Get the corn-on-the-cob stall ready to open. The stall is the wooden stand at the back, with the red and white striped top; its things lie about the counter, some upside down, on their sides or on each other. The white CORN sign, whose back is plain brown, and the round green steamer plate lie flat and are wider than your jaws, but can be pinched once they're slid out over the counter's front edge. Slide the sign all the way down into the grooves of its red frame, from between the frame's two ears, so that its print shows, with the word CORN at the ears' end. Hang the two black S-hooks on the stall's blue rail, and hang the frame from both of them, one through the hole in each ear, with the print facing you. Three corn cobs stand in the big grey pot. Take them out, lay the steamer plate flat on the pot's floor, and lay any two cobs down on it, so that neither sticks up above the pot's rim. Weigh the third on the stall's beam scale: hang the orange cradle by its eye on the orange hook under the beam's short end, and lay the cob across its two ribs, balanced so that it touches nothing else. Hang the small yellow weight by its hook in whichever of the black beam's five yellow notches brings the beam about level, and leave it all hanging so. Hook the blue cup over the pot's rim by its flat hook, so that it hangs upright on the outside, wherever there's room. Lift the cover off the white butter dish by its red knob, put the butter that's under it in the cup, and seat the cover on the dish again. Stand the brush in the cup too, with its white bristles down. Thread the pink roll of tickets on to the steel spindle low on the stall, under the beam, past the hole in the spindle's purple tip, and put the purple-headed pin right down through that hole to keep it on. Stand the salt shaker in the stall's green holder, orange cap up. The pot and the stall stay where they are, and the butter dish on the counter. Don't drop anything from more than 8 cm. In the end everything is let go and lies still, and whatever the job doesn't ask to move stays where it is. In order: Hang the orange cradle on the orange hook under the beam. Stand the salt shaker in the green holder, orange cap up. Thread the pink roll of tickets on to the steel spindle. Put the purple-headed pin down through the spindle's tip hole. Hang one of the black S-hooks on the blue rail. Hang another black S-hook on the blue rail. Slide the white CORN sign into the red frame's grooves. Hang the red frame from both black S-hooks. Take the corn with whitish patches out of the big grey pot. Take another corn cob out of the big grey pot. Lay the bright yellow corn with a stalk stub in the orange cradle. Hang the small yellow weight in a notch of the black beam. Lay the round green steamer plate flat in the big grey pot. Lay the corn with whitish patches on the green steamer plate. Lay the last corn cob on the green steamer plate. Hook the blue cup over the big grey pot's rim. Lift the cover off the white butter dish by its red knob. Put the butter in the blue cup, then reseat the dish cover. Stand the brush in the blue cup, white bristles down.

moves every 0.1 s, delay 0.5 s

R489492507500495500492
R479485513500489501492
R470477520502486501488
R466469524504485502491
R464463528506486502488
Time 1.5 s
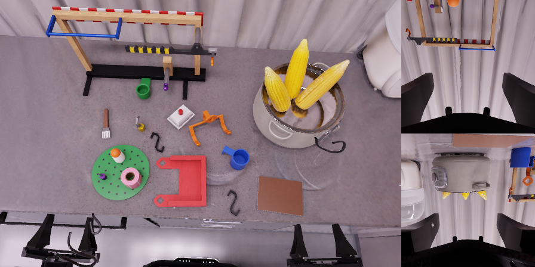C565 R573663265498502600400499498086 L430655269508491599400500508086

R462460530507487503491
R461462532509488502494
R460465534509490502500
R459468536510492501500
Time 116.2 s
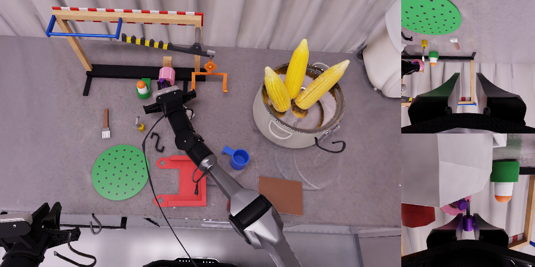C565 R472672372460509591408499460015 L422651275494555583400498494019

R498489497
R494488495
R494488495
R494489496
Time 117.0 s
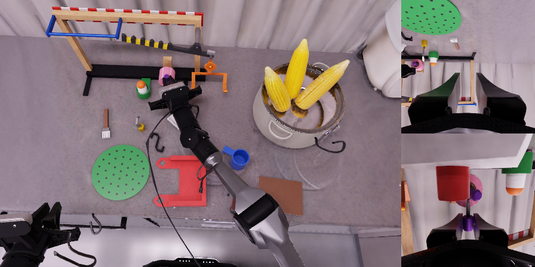C565 R477669374461508592408500461015 L422651275494555583400498494019

hold
hold
hold
hold
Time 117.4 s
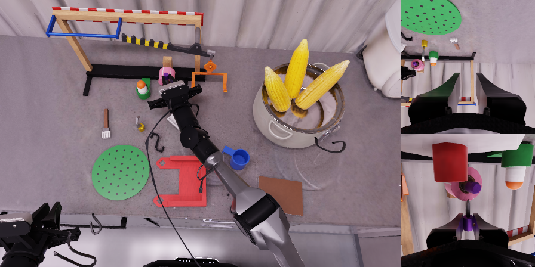C565 R476666374461507592408500461015 L422651275494555583400498494019

hold
R501504501
R501507501
R501506501
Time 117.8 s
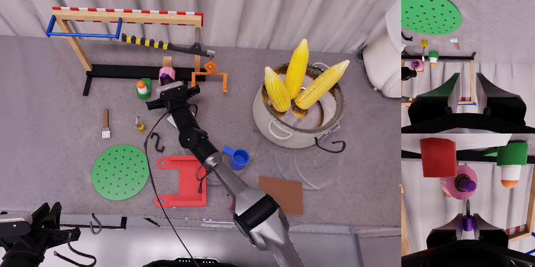C565 R475666373460507591409500459015 L422651275494555583400498494019

R501510501
R502512502
R502512502
R502513502
R503515502
R503513502
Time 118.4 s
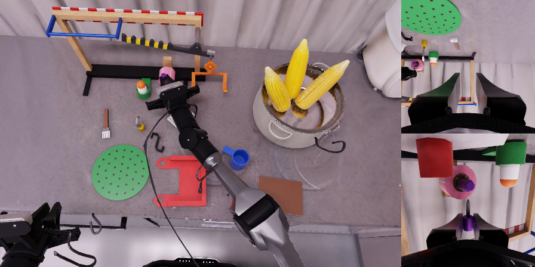C565 R475666373459506591409499459015 L422651275494555583400498494019

R503514503
R503514503
R503512503
R503514502
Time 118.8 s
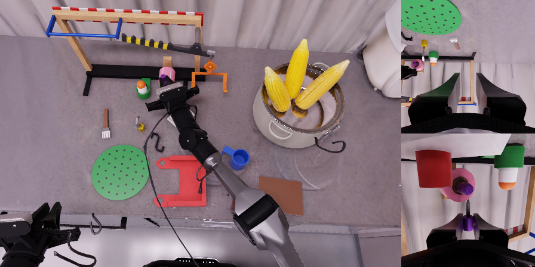C565 R474668372458507591409499458015 L422651275494555583400498494019

R503516502
R503516502
R502518502
R502520502
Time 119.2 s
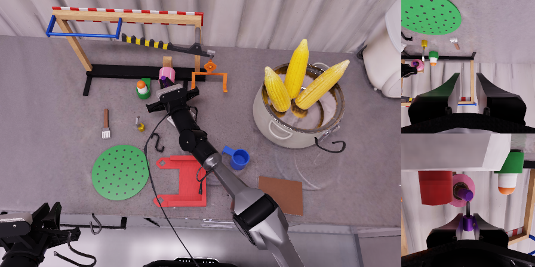C565 R474669373458506591409500458015 L422651275494555583400498494019

R502518501
R501515501
R502511501
R502508501
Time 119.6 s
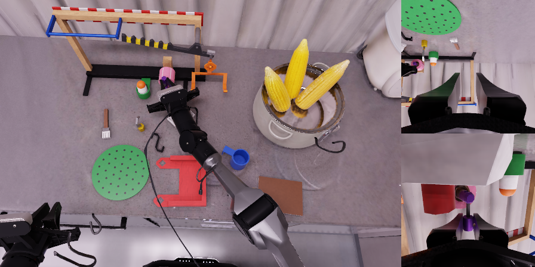C565 R475670373459506591409500459015 L422651275494555583400498494019

R502506501
R502506501
R502506501
R502504501
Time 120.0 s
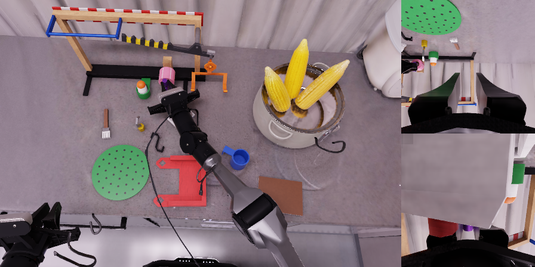C565 R475673373459507591409500459015 L422651275494555583400498494019

R500500500
hold
hold
R500500501
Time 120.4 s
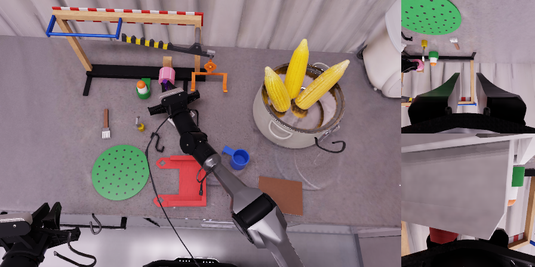C565 R475674373459507591409500459015 L422651275494555583400498494019

R499500502
R499500502
hold
hold
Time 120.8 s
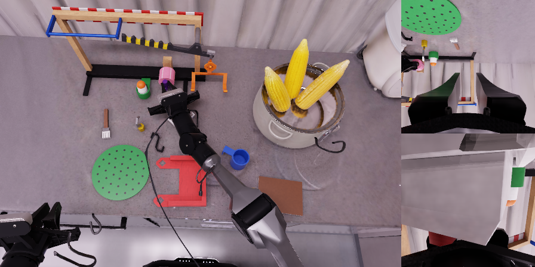C565 R475674373460507591409500459015 L422651275494555583400498494019

hold
R500499501500499501514
R500500501500499501510
R500500501500499501506
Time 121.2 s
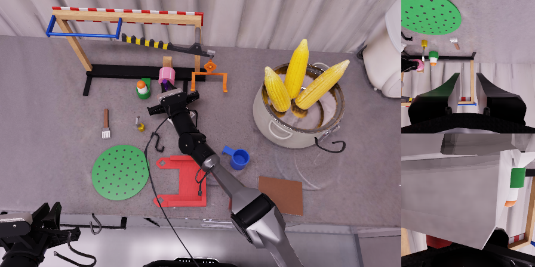C565 R475675373460507591408500460015 L422651275494555583400498494019

R500498501
R501496501
R502496501
R502497501
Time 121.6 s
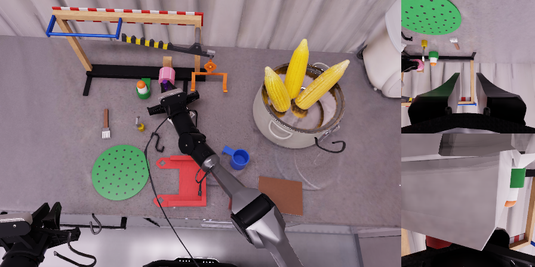C565 R475675373460507591408499460025 L422651275494555583400498494019

R502497501
R503485498
R503473495
R503467493499500500500
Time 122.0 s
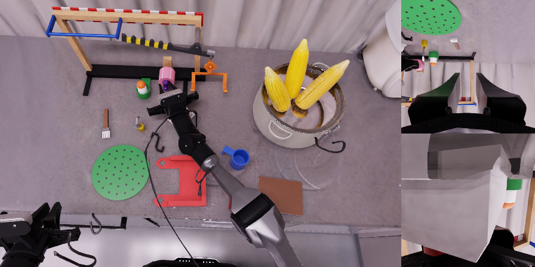C565 R474676373459507591409499459025 L422651275494555583400498494019

R503467492
R498475486497497500500
R492483481495494499500
R484488461489487499506
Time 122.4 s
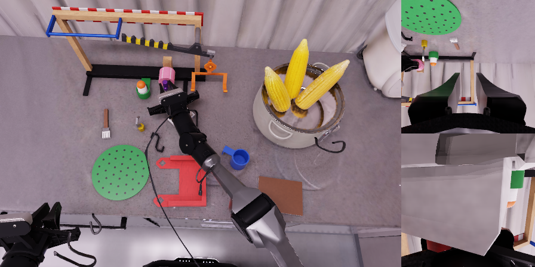C565 R475674373459507591409499459025 L422651275494555583400498494019

R477489444484482500506
R481495430480481499508
R486502423478482497505
R498513423477486495507
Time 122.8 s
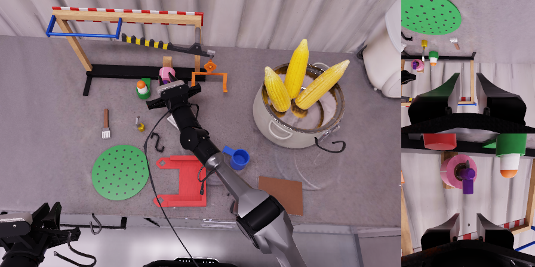C565 R476661371458506591409499458025 L422651275494555583400498494019

R507522425475489493505
R518530431475494491507
R526535435475498489505
R533539440478501487507
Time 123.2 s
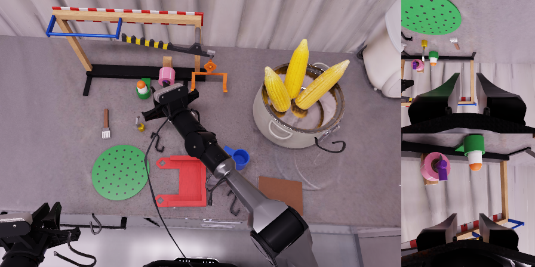C565 R472655351443523579418490444034 L422651275494555583400498494019

R537541443479503487505
R542542448480506487507
R545543451481507486505
R549544455483509486500
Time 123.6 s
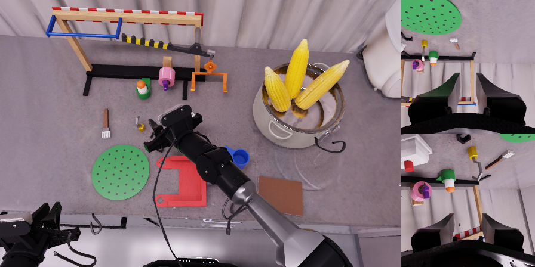C565 R476657329438542567422482439042 L422651275494555583400498494019

R551545457484510485500
R554545460486511484500
R557546461487512483500
R558538465490513485500
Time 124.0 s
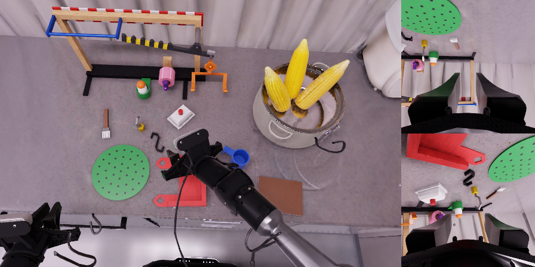C565 R490662310448562559417481447050 L422651275494555583400498494019

R558530468493514487500
R552525474495513489500
R547524478496512489500
R537526484496509489500
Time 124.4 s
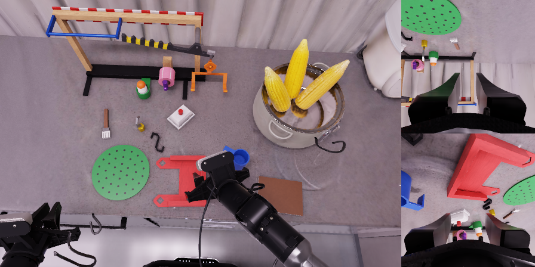C565 R511668294466575557409487462051 L422651275494555583400498494019

R529527488495507490500
R518528492494503490500
R510529495493501490500
R505529497493500490500
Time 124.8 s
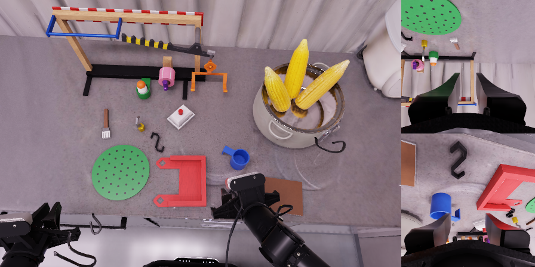C565 R526668286477576561404491475051 L422651275494555583400498494019

R504530498493500490500
R504529498493500490500
R504529498493500490500
R503526498493500492500
